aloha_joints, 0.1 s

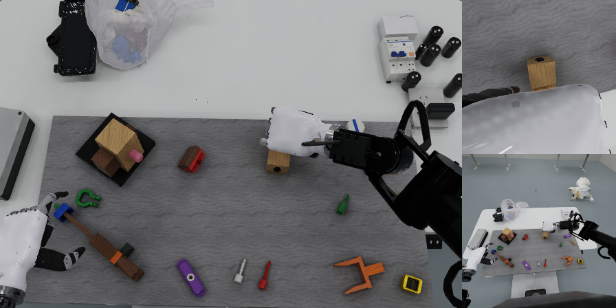R joints 67 -22 3 50 -136 -11 28, 504 -99 111, -1 9 -100, 24 97 9, 58, tips -57 103 188, -61 180 203, -63 120 151, -83 124 141, -103 129 132. L joints 18 52 -54 -114 108 35 23, 327 286 168, 44 -64 -63, 90 28 33, 91, tips 33 89 185, 33 209 191, 43 127 147, 64 131 139, 85 135 132. Camera 150 3 977, 36 1 -93, 2 -100 0
[0.310, 0.910, -0.937, -1.990, 1.882, 0.603, 0.397, 1.00, 0.033, 0.089, 0.185, 0.033, 0.209, 0.191, 0.043, 0.127, 0.147, 0.064, 0.131, 0.139, 0.085, 0.135, 0.132, 1.166, -0.376, 0.056, 0.874, -2.376, -0.186, 0.494, 0.63, -0.057, 0.103, 0.188, -0.061, 0.180, 0.203, -0.063, 0.120, 0.151, -0.083, 0.124, 0.141, -0.103, 0.129, 0.132]

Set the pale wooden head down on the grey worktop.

[0.310, 0.910, -0.937, -1.990, 1.882, 0.603, 0.397, 1.00, 0.033, 0.089, 0.185, 0.033, 0.209, 0.191, 0.043, 0.127, 0.147, 0.064, 0.131, 0.139, 0.085, 0.135, 0.132, 1.225, -0.349, -0.056, 0.861, -2.341, -0.209, 0.489, 0.62, -0.057, 0.103, 0.188, -0.061, 0.180, 0.203, -0.063, 0.120, 0.151, -0.083, 0.124, 0.141, -0.103, 0.129, 0.132]
